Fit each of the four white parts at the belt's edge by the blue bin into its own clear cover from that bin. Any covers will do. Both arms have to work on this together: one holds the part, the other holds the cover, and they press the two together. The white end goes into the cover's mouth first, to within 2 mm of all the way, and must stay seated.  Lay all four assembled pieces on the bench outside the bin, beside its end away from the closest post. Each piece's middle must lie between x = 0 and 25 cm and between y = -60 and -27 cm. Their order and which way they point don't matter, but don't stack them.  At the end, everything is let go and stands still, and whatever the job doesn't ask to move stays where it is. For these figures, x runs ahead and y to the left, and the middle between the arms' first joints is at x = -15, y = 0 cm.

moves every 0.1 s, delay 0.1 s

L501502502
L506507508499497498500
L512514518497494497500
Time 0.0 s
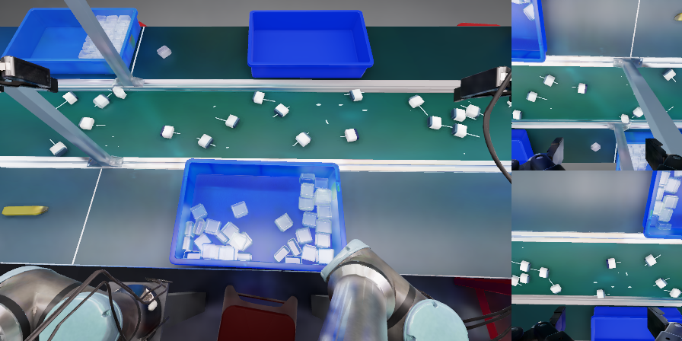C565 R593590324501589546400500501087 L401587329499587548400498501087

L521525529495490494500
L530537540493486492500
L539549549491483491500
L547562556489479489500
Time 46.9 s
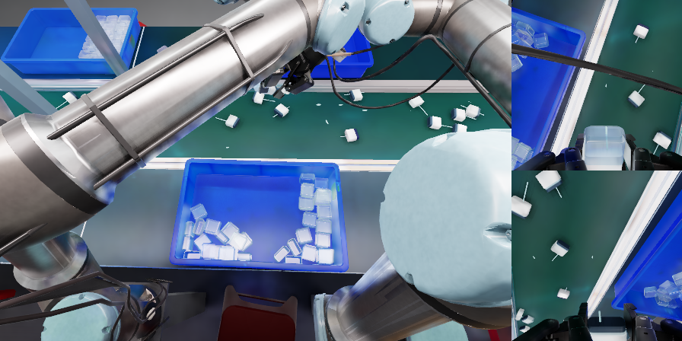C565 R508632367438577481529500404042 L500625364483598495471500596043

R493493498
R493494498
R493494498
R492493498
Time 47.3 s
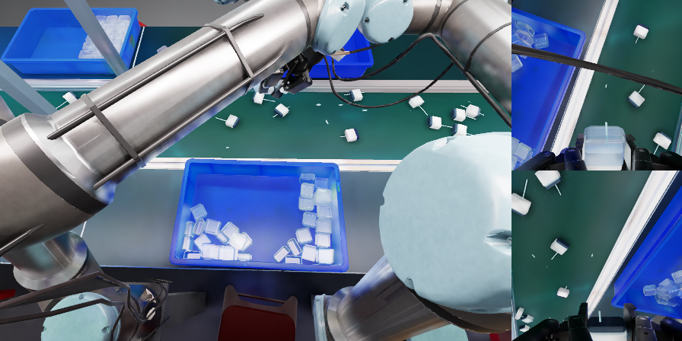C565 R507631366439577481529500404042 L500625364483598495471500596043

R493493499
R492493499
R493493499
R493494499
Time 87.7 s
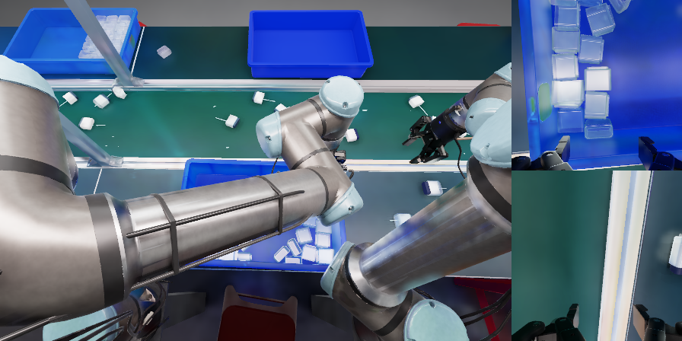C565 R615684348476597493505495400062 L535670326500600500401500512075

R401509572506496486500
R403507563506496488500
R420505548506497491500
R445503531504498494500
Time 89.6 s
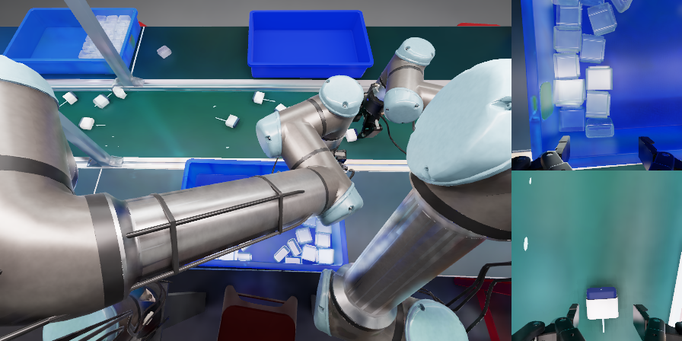C565 R582687372491600499510500401062 L536671326500600500401500511070

R511513504500495500500 L502526501500496500500
R512513504500495500500 L502527501500496500500
R512513504500495500500 L502527501500496501500
R509515503500496500500 L501527501500497501500
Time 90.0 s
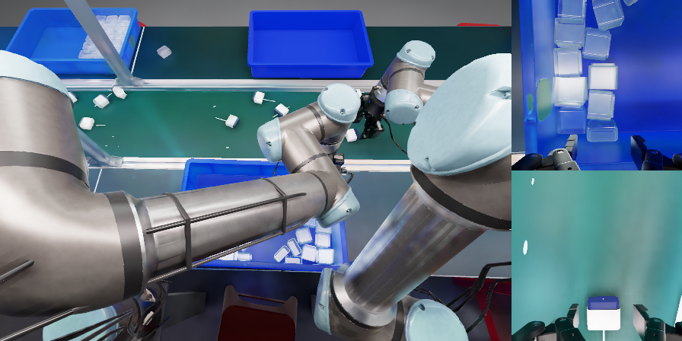C565 R584690372491600499514500401062 L536676326501600500400501508061

R506518502 L500527500
R504521502 L499528500
R502518501 L499523499
R502517500 L499520499
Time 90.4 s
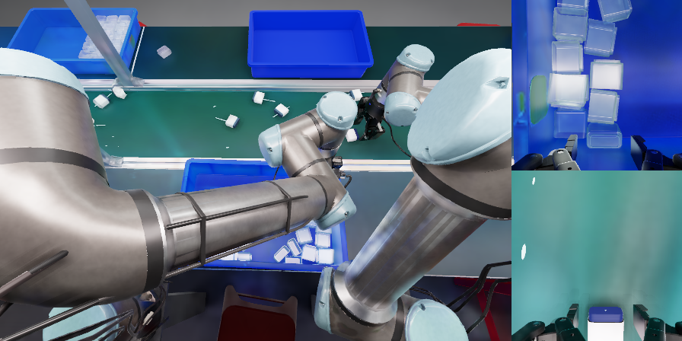C565 R586694373491600499517500401062 L537682326500600501400500506061

R501514499 L499516499
R501510499 L499512499
R501507499 L499509499
R501505499 L499506499
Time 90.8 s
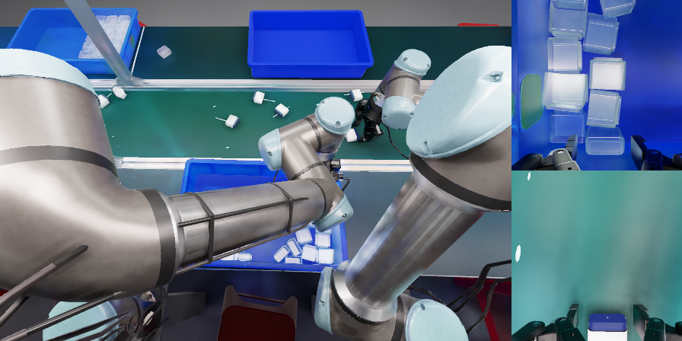C565 R586697373491600499517500402062 L537685326500600501400500506061

R501503498 L499505499
R500502498500500500460 L499504499499500500460
R500501499500500500460 L499502499499500500460
R500500499500500500460 L500501500500500500460
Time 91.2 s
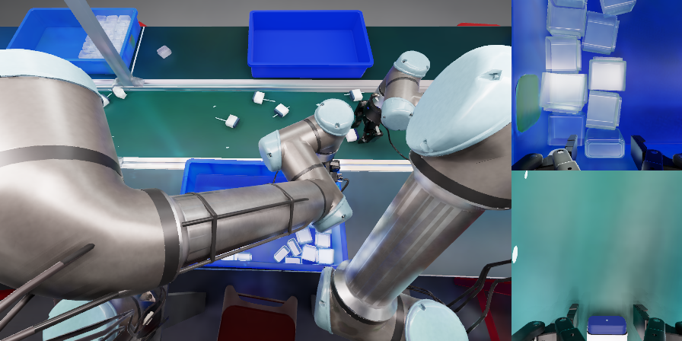C565 R586698373491600499517500402062 L536686326500600500400500506061

hold
R500499500500500500460 L500499501500500500460
R500500500 L500500500
hold
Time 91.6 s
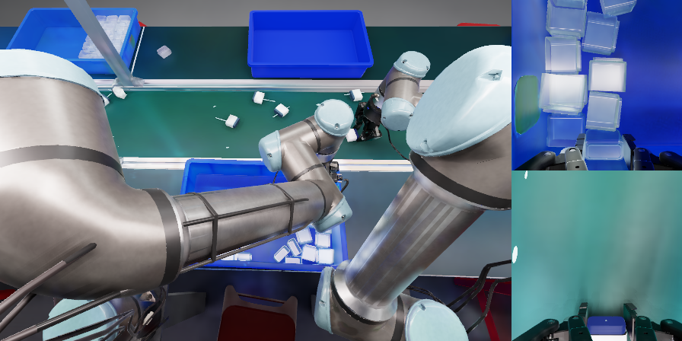C565 R587698373491600499517500402042 L536687326500600500400500506043

R500499500
R500498500500500500514 L500500500500500500514
R499497500 L500499500
R499496500 L500498500
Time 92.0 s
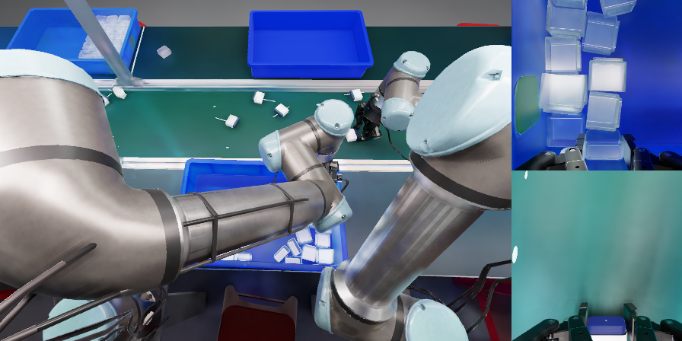C565 R587698373491600499517500402042 L536687326500600500400500506043

R499495500 L499497499
R499495501500500500496 L499496499
R499495501500500500486 L499496499500500500486
R499496501500500500486 L500496500500500500486
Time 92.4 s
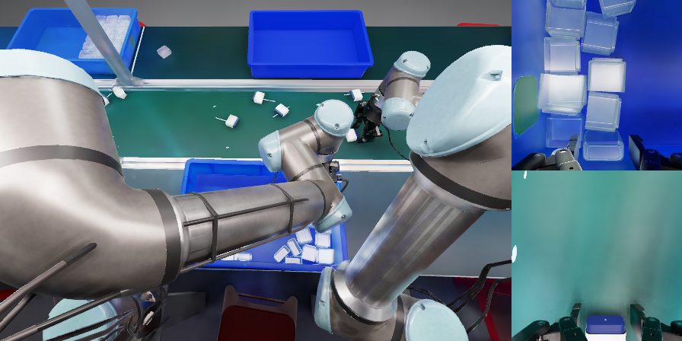C565 R586698373491600499517500402056 L536687326500600500400500506057

R499496502500500500486 L501495500500500500486
R500496502 L501496500
R500497502 L501496500
R500498501 L502497501
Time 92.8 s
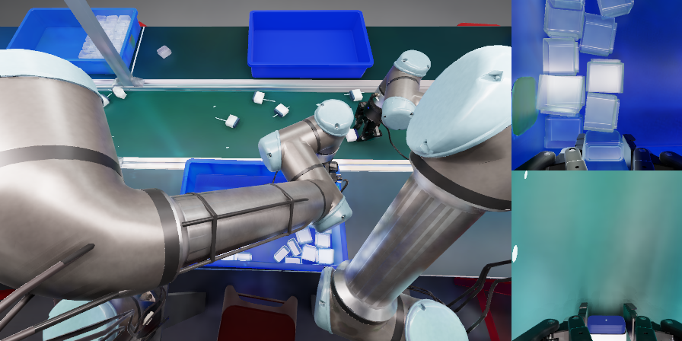C565 R586697373491600498517500402042 L536686326499600500400499506043

L501498501
hold
hold
hold
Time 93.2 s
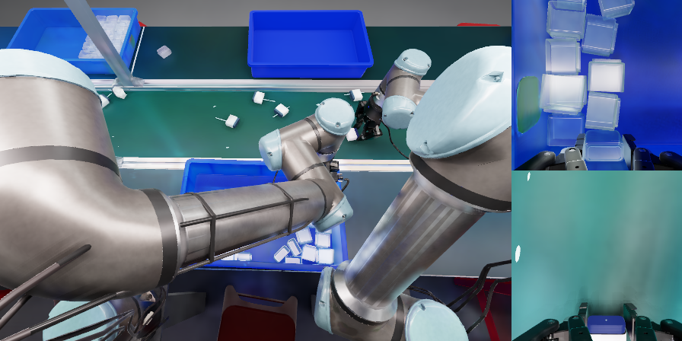C565 R586697373491600498517500402042 L536686326500600500400500506043

hold
R500497500500500500460 L500497500500500500460
R500494500500500500460 L500494500500500500460
R500480500500500500460 L500469500500500500460
R500467500 L500446500
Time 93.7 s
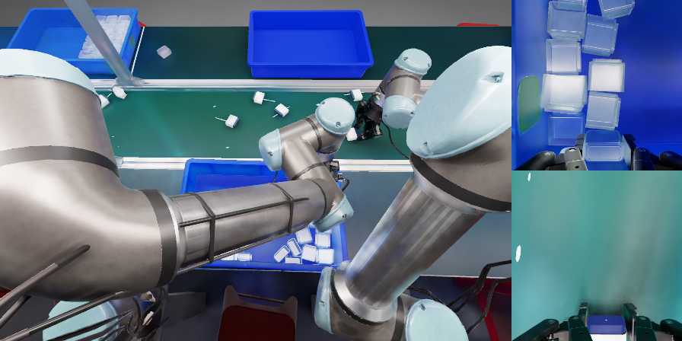C565 R586696373491600499517500402042 L536685326500600500400500506043

R500455500 L499425500
R500448500 L499411499
R500458500 L499429499
R500471500 L499450499500476500490
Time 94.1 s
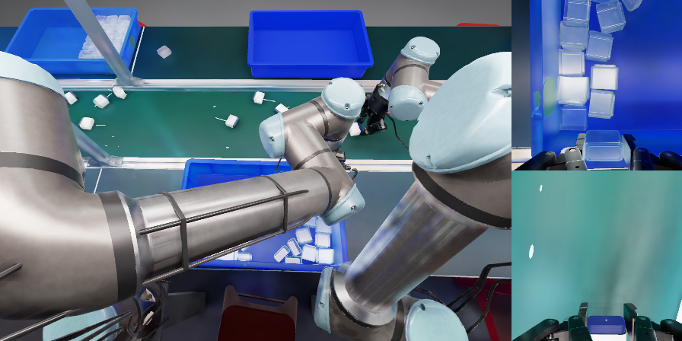C565 R586687373491600499517500402042 L537669326500600500400500506043

R500483500 L499471499500453500490
R500491500 L499486499500431500490
R500496500 L499493500500417500490
R485487498500501504490 L491487508496428495490
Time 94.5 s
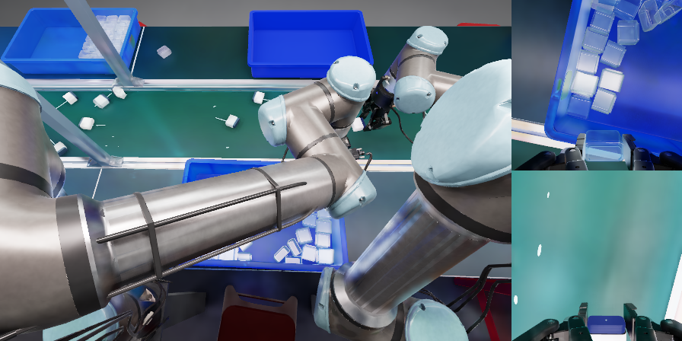C565 R586681373491600499517500402042 L536660326500600500403500475043

R470478496500502508490 L483479517493443490490
R456469495499504511490 L475471526491458484490
R446463493499504514490 L469466531490469480490
R441459493499505515490 L466463533489475478490
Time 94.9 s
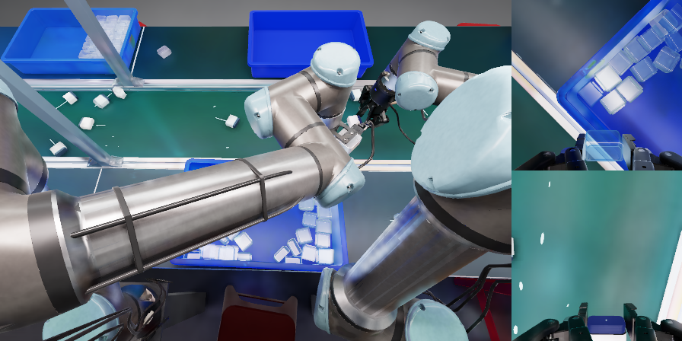C565 R581677373486599499516501401042 L534656329508600497429503430043

R439458492499505516490 L465461535489478477490
R438457492499505516490 L464460535489479477490
R438457492499505516490 L464460536489480476490
R438456492498505516490 L464460536490480476490
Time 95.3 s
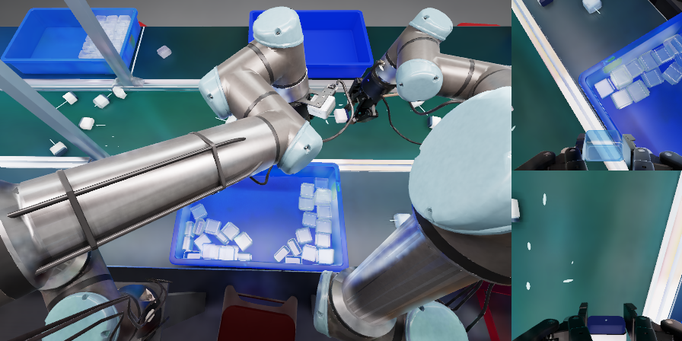C565 R566667371473596499512502401042 L526646338527596491445508417043

R438456493498505516490 L464459536490481476490
R438456493498505516490 L464459536490481476490
R438456493499505516490 L464459536490481476490
R438456492499505516490 L463459536490481476490
